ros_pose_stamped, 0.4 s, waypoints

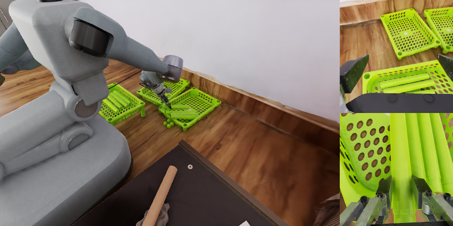R 479 -111 96, 27 -38 -89, -42 -87 25, 29. L 304 325 381, 79 -23 -57, -28 -96 -1, 101. Camera -249 -723 866, 58 49 -66, 64 -77 0
right_pose: {position: {x: 0.4786, y: -0.1111, z: 0.0956}, orientation: {x: 0.952, y: -0.191, z: 0.173, w: 0.164}}
right_gripper: {position: 0.0286}
left_pose: {position: {x: 0.3036, y: 0.3252, z: 0.3808}, orientation: {x: 0.876, y: -0.126, z: 0.462, w: 0.063}}
left_gripper: {position: 0.1014}

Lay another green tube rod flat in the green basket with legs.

right_pose: {position: {x: 0.4725, y: -0.1011, z: 0.1471}, orientation: {x: 0.968, y: -0.124, z: 0.181, w: 0.122}}
right_gripper: {position: 0.0000}
